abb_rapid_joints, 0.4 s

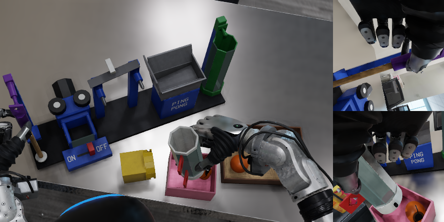R joints 6 -66 -21 -14 12 -17 41, 227 -195 141, -25 73 -63, -97 -22 13, 46, tips 8 -74 140, 8 -138 138, 15 -88 86, 26 -93 78, 38 -100 70. L joints -33 4 4 -36 29 48 -13, 363 76 194, 48 -88 1, 88 48 -2, 17, tips 7 88 129, 7 121 128, 11 95 81, 26 99 78, 41 103 69. Camera 2 12 865, 40 -24 -89, -34 -94 9
T_ROB_R: MoveAbsJ [6.0,-66.3,-20.8,-14.0,11.8,-17.5,41.0], vmax, fine, tool0;
T_ROB_R: g_MoveTo 46.1;
T_ROB_R: Set_thumb [7.9,-74.1,139.6];
T_ROB_R: Set_index [7.7,-138.2,137.5];
T_ROB_R: Set_middle [15.0,-87.8,85.7];
T_ROB_R: Set_ring [26.2,-92.5,77.9];
T_ROB_R: Set_little [38.0,-99.9,69.7];
T_ROB_L: MoveAbsJ [-32.7,4.4,4.4,-35.8,28.8,47.8,-13.0], vmax, fine, tool0;
T_ROB_L: g_MoveTo 16.9;
T_ROB_L: Set_thumb [6.9,88.2,129.0];
T_ROB_L: Set_index [6.7,121.3,128.1];
T_ROB_L: Set_middle [11.1,95.1,81.3];
T_ROB_L: Set_ring [26.1,99.0,77.5];
T_ROB_L: Set_little [40.5,102.7,68.7];

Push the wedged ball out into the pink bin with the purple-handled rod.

T_ROB_R: g_MoveTo 0.0;
T_ROB_R: Set_index [8.0,-137.7,137.5];
T_ROB_R: Set_middle [14.9,-87.8,85.7];
T_ROB_R: Set_ring [26.3,-92.5,78.0];
T_ROB_L: MoveAbsJ [-35.6,5.9,6.1,-31.6,27.3,46.4,-14.0], vmax, fine, tool0;
T_ROB_L: g_MoveTo 0.0;
T_ROB_L: Set_thumb [6.8,87.9,129.1];
